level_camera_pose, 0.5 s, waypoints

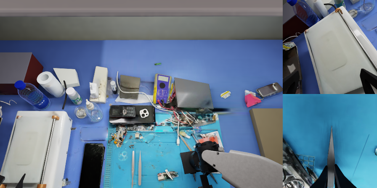R 185 731 64, 2 100 1, -99 2 -15, 9. L -368 556 25, -1 64 77, 84 42 -34, 89. Camera 743, 0 91 42, 100 0 0
R546683266502600501401502485009 L408639256499564577584542466089

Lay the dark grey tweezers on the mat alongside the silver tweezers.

R545681266500600500401500486000
